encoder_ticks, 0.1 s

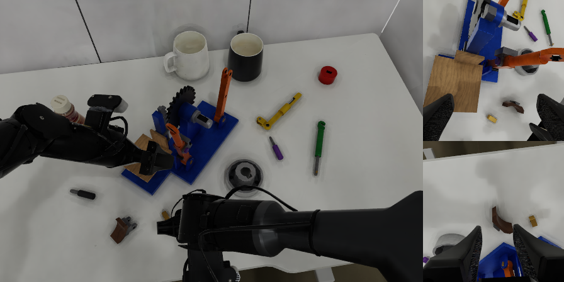R joints 65 110 -70 -21 49 -101, 203 18 74, 27 1 -96, -1 100 1, 37. L joints -15 94 -56 -48 42 44, 323 110 135, 20 -58 -79, -47 -76 44, 100. Camera 24 15 687, 50 -4 -86, -8 -100 0
2785,3294,1252,1807,2604,897,37,1877,3119,1414,1503,2526,2546,100

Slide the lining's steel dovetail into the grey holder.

2784,3296,1251,1815,2611,889,38,1877,3119,1414,1503,2526,2546,100
